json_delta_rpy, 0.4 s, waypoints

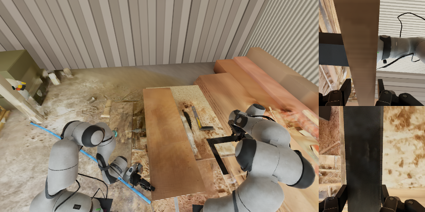R 512 -636 176, -6 1 -100, 97 22 -5, 52. L 136 -14 62, -40 -92 1, 6 -1 100, 44. Camera -49 -44 1112, 68 2 -74, 6 -100 2

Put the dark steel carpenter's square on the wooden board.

{"right": {"position": {"x": -0.1, "y": 0.0, "z": 0.0}, "rotation": {"roll": 0.1, "pitch": 0.0, "yaw": 0.0}, "grip": 0.13}, "left": {"position": {"x": -2.5, "y": -0.4, "z": -1.5}, "rotation": {"roll": 0.0, "pitch": -0.3, "yaw": -0.4}, "grip": 1.00}}
